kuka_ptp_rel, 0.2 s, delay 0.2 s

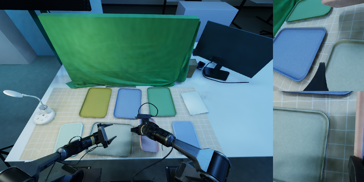R joints 51 80 -53 -13 46 56, 228 -76 139, 34 18 -92, 5 -98 -17, 6. L joints -24 70 -13 54 -34 -1, 225 103 124, 54 -71 -45, -83 -35 -43, 72. Camera -43 -36 870, 63 -2 -78, 0 -100 2

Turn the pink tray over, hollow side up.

R: PTP_REL {A1 1.95, A2 2.70, A3 -0.13, A4 -3.75, A5 1.26, A6 3.10}
R: GRIP(0.0)
L: PTP_REL {A1 0.99, A2 -4.67, A3 1.81, A4 -4.16, A5 4.77, A6 3.32}
L: GRIP(64.9)
